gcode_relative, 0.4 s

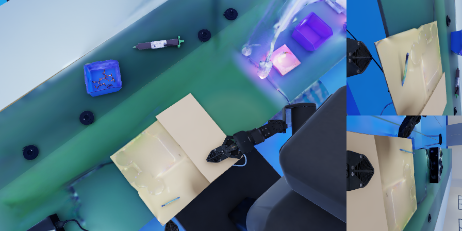R 165 28 22, 19 93 -33, 98 -20 0, 0. L 71 278 -27, 81 -30 -50, -35 -94 0, 0. Camera 185 175 959, 19 -14 -97, -61 -79 0

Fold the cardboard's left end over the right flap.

T2 G91 G1 X20.9 Y-7.3 Z-6.0
